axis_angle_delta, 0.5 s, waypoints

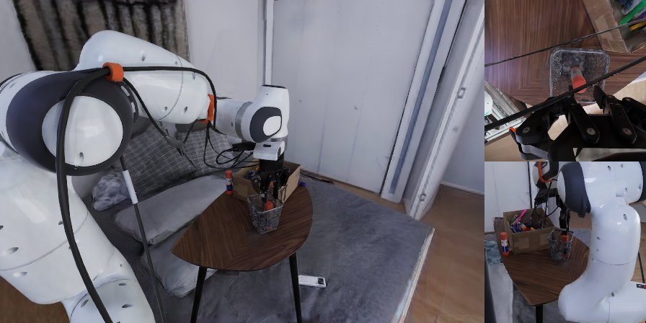R 494 -49 133, 0 -1 -100, 88 -48 0, 40. Camera -76 -338 581, 73 51 -45, 56 -83 -1

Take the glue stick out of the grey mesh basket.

position: -0.2 0.1 -4.1; rotation: 0.28 -0.09 -0.96 1.7; gripper: 4.0
